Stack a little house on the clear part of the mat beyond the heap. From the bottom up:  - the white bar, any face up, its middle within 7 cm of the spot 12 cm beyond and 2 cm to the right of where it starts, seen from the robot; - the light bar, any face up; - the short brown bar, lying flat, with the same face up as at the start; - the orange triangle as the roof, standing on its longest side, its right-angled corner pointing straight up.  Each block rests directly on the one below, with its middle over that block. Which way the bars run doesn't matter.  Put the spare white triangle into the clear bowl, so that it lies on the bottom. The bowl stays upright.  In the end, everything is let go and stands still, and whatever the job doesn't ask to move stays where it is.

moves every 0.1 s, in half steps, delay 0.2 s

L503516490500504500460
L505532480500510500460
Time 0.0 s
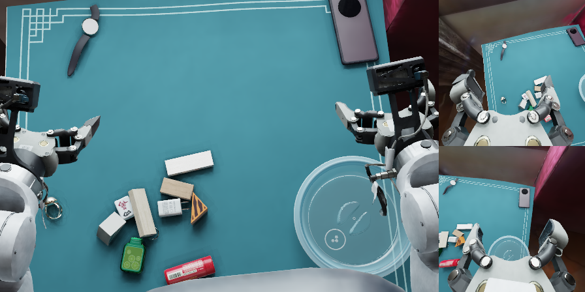C576 R564704324484555582598496521121e583703202 L444700314508557582599502489121e439698191

L506550468500512500460
L506558464500510500460
L509564461498510500468
L509564461498512500483
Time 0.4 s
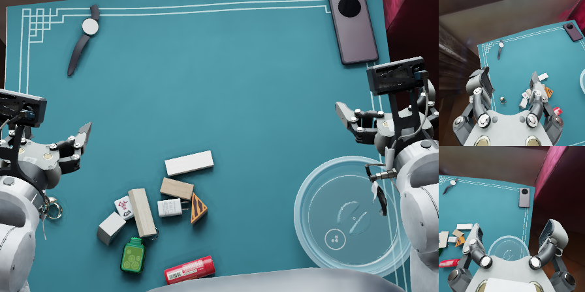C576 R564704324484555582598496521121e583703202 L446706310514555582598502482070e438697185

L509564461498512500500
L509564459498510498500
L509564459498510500500
L507564460498510500500
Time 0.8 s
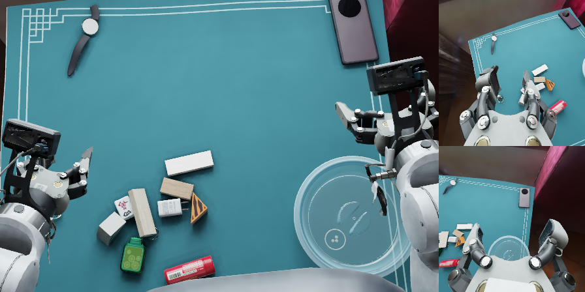C576 R564704324484555582598496521121e583703202 L448718303521555581597501474046e437694175

L509564461498512500500
L509564461498512500500
L509564461498512500500
L511564461498512500500
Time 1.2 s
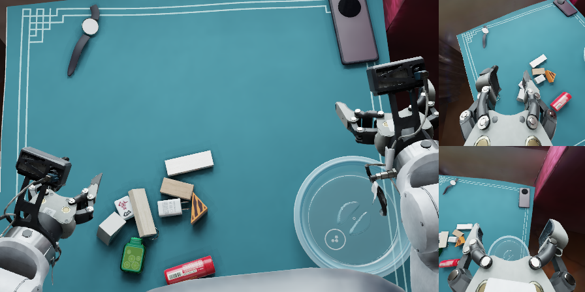C576 R564704324484555582598496521121e583703202 L450730296528554579594501467046e435691168

L511562463498512500500
L511558463498512500500
L508550468498510500500
L508546472498510500500
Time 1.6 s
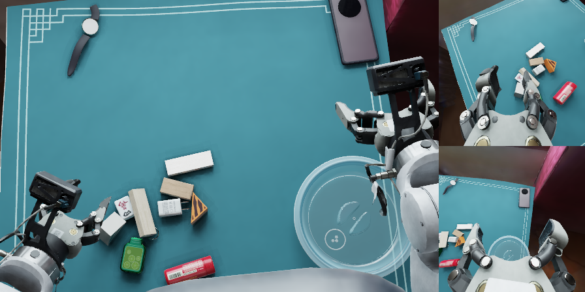C576 R564704324484555582598496521121e583703202 L452741289534554577591501459046e432689164

L508538476500512500500
L506534478500512500500
L505528482500512500500
L505524486500512500500
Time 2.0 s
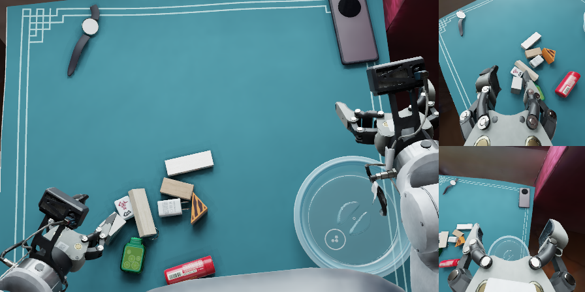C576 R564704324484555582598496521121e583703202 L453749284540554574588501452046e430688164

L505520490500512500500
L503520490500512500500
L502512494500508500500
L502510496500506500500
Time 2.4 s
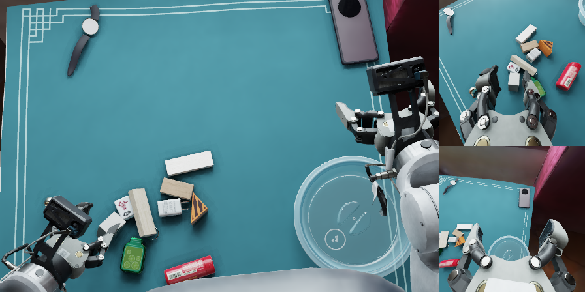C576 R564704324484555582598496521121e583703202 L454754281546554571584500445046e426687165

L504510494500508500500
L502514494500508500500
L502512496500508500500
L502514496500508500500
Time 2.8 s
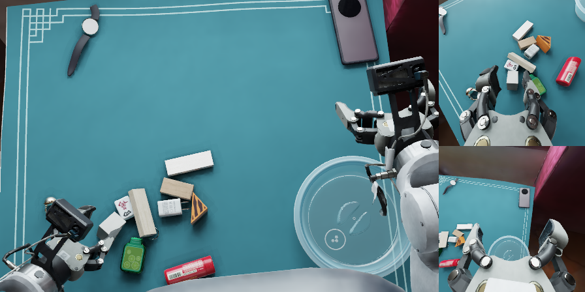C576 R564704324484555582598496521121e583703202 L454756280550554568581500441046e424687166

L502512496502508500500
L502510496
L502504498
hold
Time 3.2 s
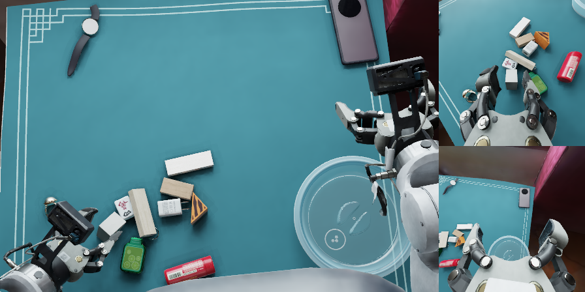C576 R564704324484555582598496521121e583703202 L454759279553553566578501437046e423688168

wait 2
L500510502
L500518502
L498524500
L500522502
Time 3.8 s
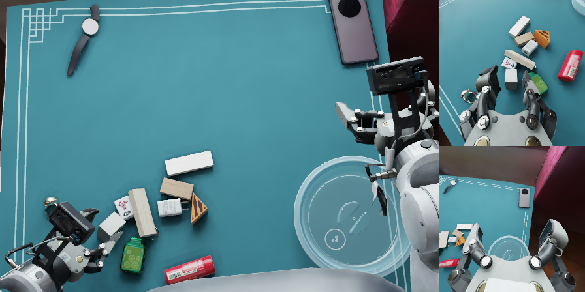C576 R564704324484555582598496521121e583703202 L455760279554553566577501437046e422688169

L500514502
L500512502
L498514502
L500514502
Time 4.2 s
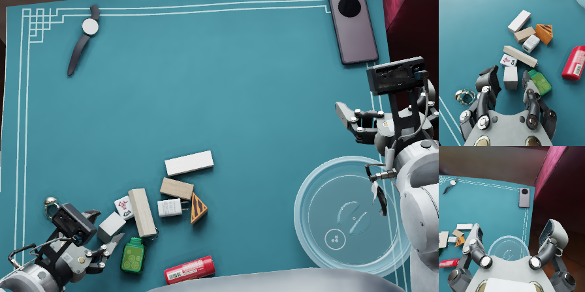C576 R564704324484555582598496521121e583703202 L455764279554553565577500436046e422689171

L500514502
L500514502
L500514502
L500508502
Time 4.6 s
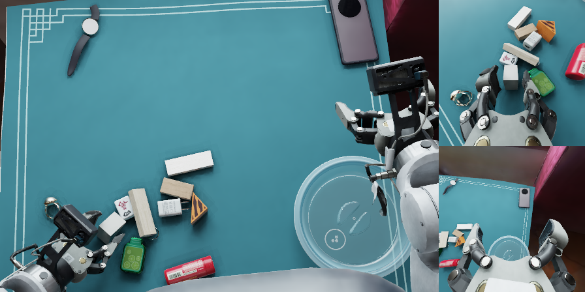C576 R564704324484555582598496521121e583703202 L454767279554553566577501436046e422689172

L500504502
hold
hold
hold
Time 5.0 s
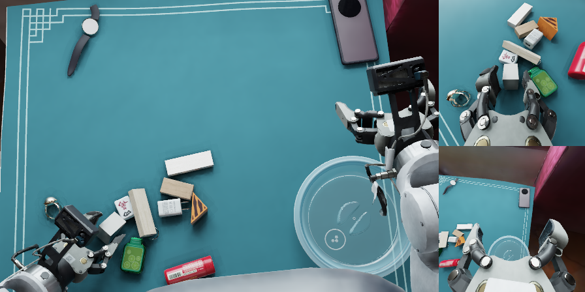C576 R564704324484555582598496521121e583703202 L454768279554553565577500436046e423690173

L500500502500500500460
L500500502500500500460
L500500500500500500468
L500500500500500500469
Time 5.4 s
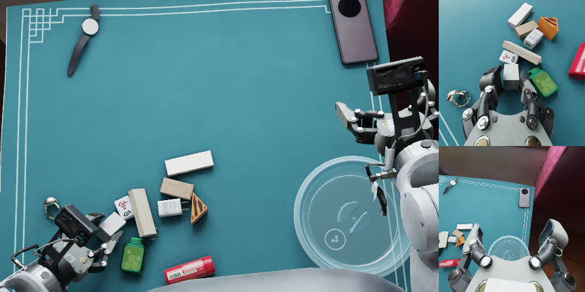C576 R564704324484555582598496521121e583703202 L454768279554553566577501436032e423690173

L500500500498500500469
L500500498498500500469
L500492498
L500484498
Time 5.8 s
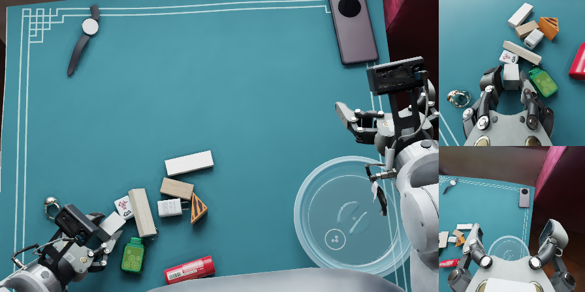C576 R564704324484555582598496521121e583703202 L454768279554553565577500437032e423690173

L500472498
L498464498
L498476498
L498492498
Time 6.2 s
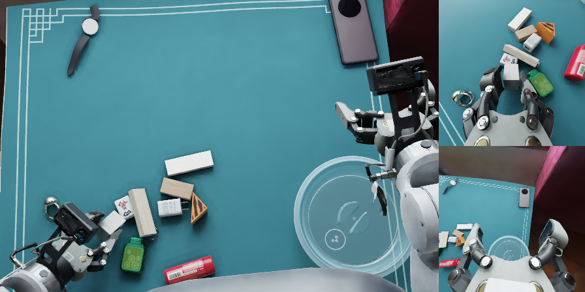C576 R564704324484555582598496521121e583703202 L455764279554554565577500437032e423689172

hold
hold
hold
hold
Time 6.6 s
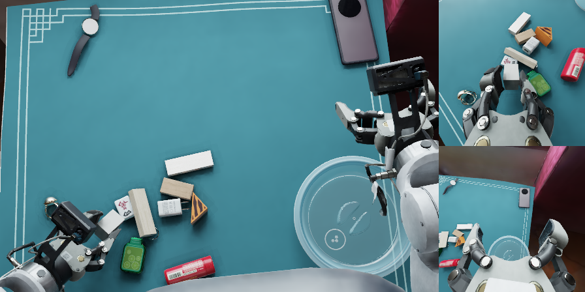C576 R564704324484555582598496521121e583703202 L455762279554553565577500437032e422688170

hold
L512484501500504500490
L524470502500508502490
L546466503500510504490
L562472502500512504490
L576478503498512502490
L576482505498512504490
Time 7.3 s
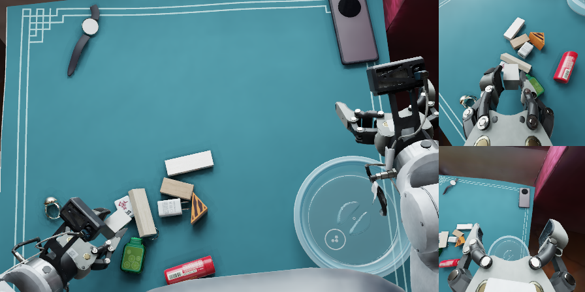C576 R564704324484555582598496521121e583703202 L460758279556556562574501432032e423688170

L578484507500514504490e507510521
L578486507500514504490e506512524
L576490507500512504490
L578490509500512502490
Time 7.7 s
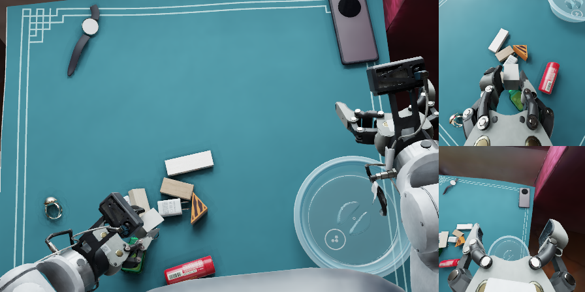C576 R564704324484555582598496521121e583703202 L475755279559559555567502426032e426690172

L578492509500512504490
L578492509500512504490
L578492507500512504490
L578494507500514504490
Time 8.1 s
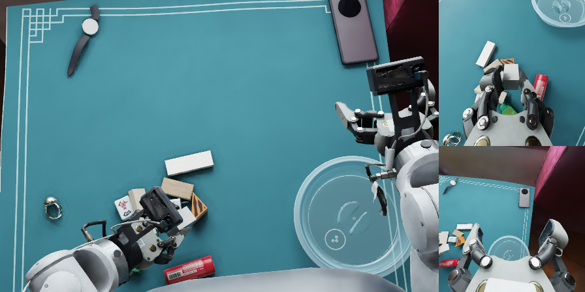C576 R564704324484555582598496521121e583703202 L489754280562561549561503421032e430694177

L578496505500514504490
L578496505498512504490
L578496505498512504490e525512542
L578496507500514504490e523510546
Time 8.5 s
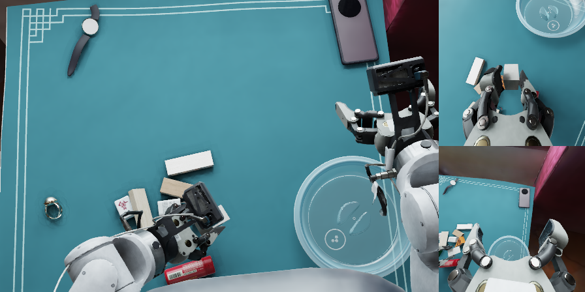C576 R564704324484555582598496521121e583703202 L504754281563564543553504415032e436697183

L576498507500514504490
L576498507500512504490
L578498505498512504490
L578498505498514504490
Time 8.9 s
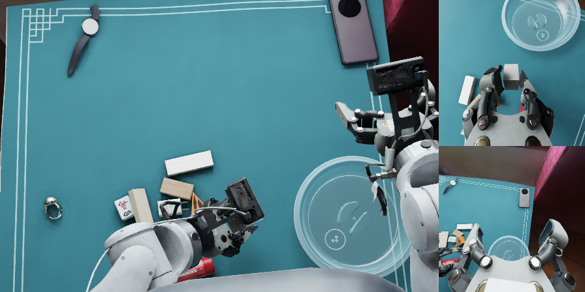C576 R564704324484555582598496521121e583703202 L519754282565567536545504411032e442699191

L576500507500514504490
L576502507500512504490
L576502505500512504490
L576502505500514504490
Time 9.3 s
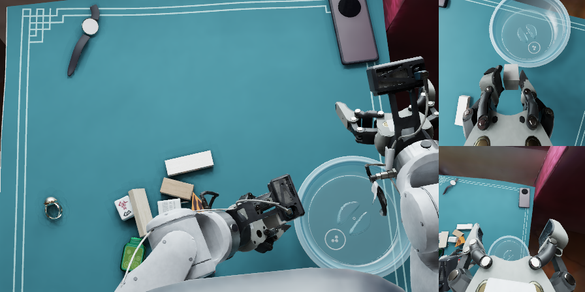C576 R564704324484555582598496521121e583703202 L534754283566569529537504407032e450699199

L566504507498514506490
L560504506498512506490
L550502505500512506490e520488554
L544504503500514506490e512486553
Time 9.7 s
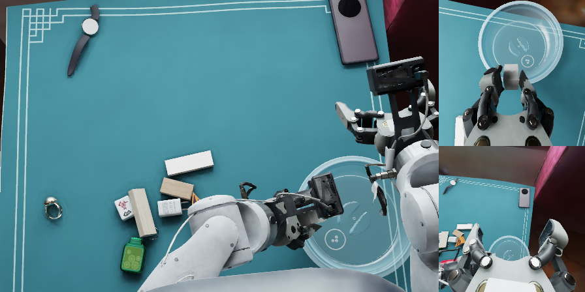C576 R564704324484555582598496521121e583703202 L547755283566572522529503404032e459698208

L532506506500514506490
L530504506500512504490
L528504504500512504490
L526504502500512504490
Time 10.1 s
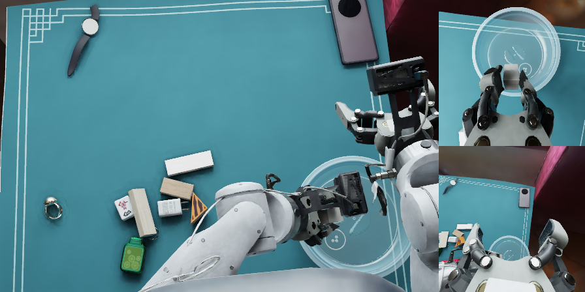C576 R564704324484555582598496521121e583703202 L555757284565575515520502402032e463695217

L516502503500508504490e499486538
L514502505500508504490e495486540
L510508507502508506490
L512506505500508504490
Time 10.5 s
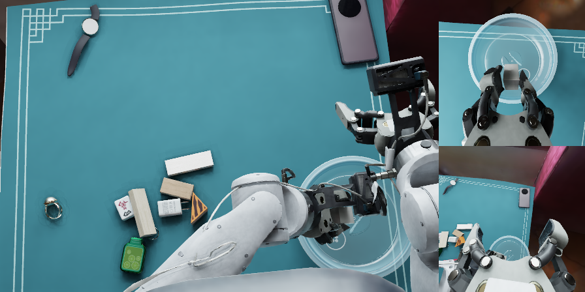C576 R564704324484555582598496521121e583703202 L560757283564576509513501401032e465693224

L510502501
L508504503500504500490
L508508501500506502490e500486528
L508510503500508504490e502480534
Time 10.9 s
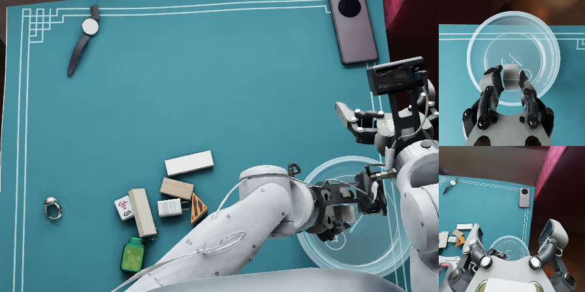C576 R564704324484555582598496521121e583703202 L561759284563578506509501400032e467690228

L504508506502506504490
L502504504
hold
hold
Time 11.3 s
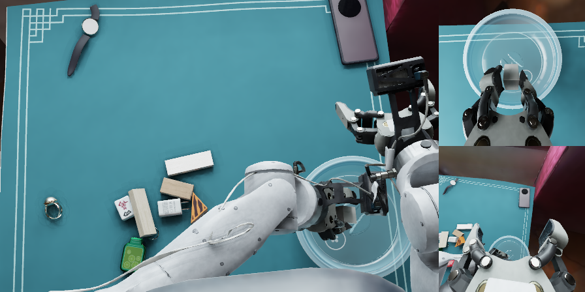C576 R564704324484555582598496521121e583703202 L562761284562579503505500400032e467688233

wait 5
L500510500
L500518500
L496524500
L498524502
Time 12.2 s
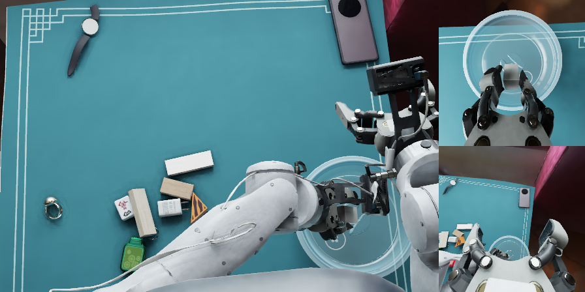C576 R564704324484555582598496521121e583703202 L562762284562578503504500400032e468687233

L498516502
L498512502
L500512504e499492514
L498516504e499490516
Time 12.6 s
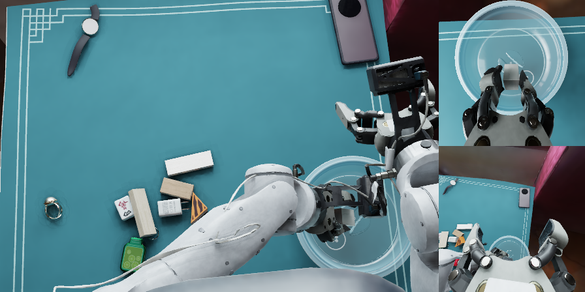C576 R564704324484555582598496521121e583703202 L562765284562579503504500400032e469686234

L494516504
L496516504
L500514502
L500510504
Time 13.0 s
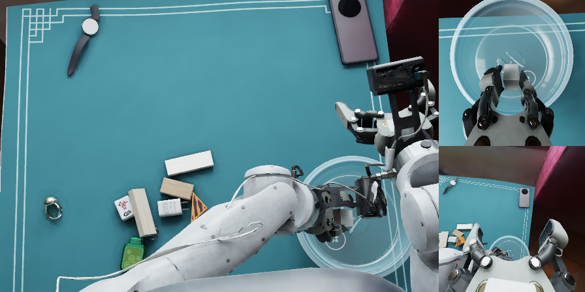C576 R564704324484555582598496521121e583703202 L562768284562579503504500400032e470685236

L498506504
hold
hold
hold
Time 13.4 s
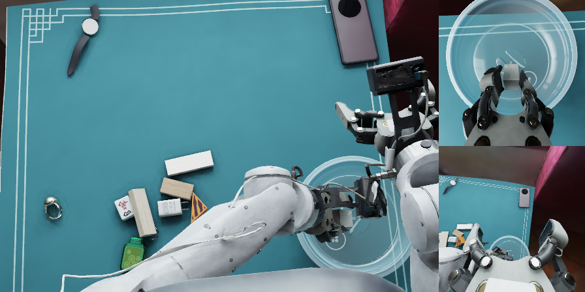C576 R564704324484555582598496521121e583703202 L562770284562579503504500400032e471684236

L498500502502500502515
L498500502502500502515
L500500500500500500513
hold
hold
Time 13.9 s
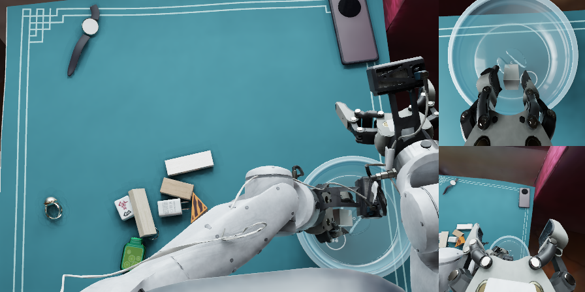C576 R564704324484555582598496521121e583703202 L562769284561579503504501400044e471684236

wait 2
L496482502
L492462503
L475452510500498502500
L459452515500496502500
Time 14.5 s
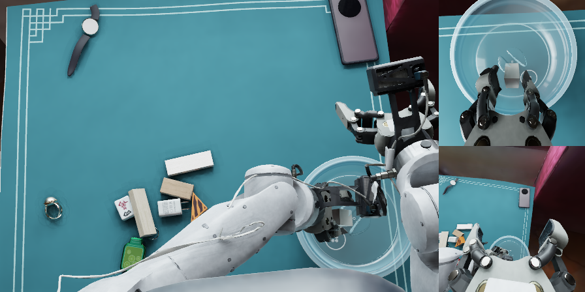C576 R564704324484555582598496521121e583703202 L561767285561579503504501400045e469685236

L446460520500494502500
L438470522498496504500
L436480524498496504500e447502508
L434484527500496504500e447500510
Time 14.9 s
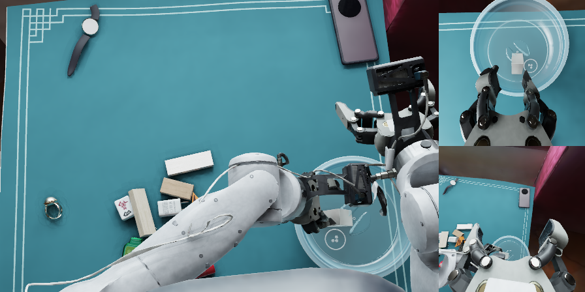C576 R564704324484555582598496521121e583703202 L553759288559581505507501400045e459688235

L430490531502496506500
L432490529500496504500
L432494529500496504500
L432496529500496506500
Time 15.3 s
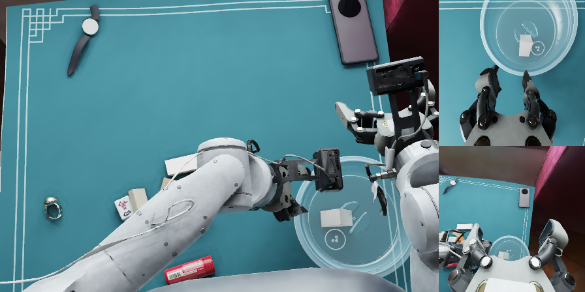C576 R564704324484555582598496521121e583703202 L540756293556583505509500400045e450688236

L432498527500496506500
L430498529500496504500
L430500529500494504500e453484515
L430500529500494504500e453480517
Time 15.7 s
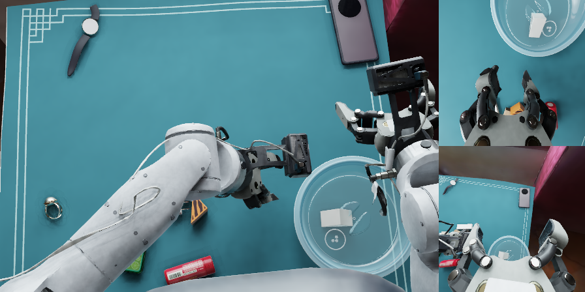C576 R564704324484555582598496521121e583703202 L526756298553585506512500401045e442687237

L430502529500496506500
L432504527500498506500
L440504526500496506500
L444506522500494506500
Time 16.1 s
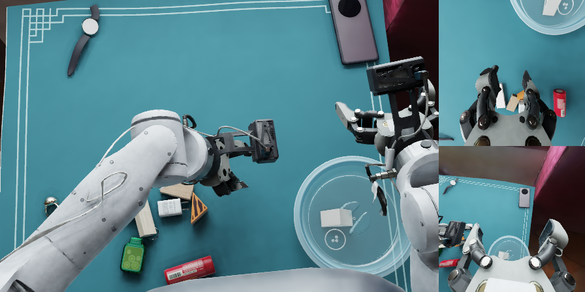C576 R564704324484555582598496521121e583703202 L512756303550586507515500401045e434685239

L455506517500496504500e475482512
L459506515500496504500e477480514
L465508516500496506500
L473508512500496506500
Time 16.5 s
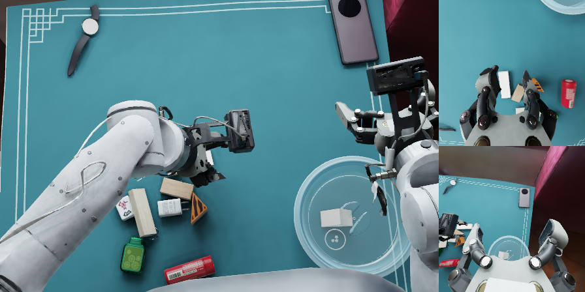C576 R564704324484555582598496521121e583703202 L503757307547588508518500402045e430682240

L477508508500496506500
L475510508500496506500
L483506507e491488511
L486508505500496504500e491486511
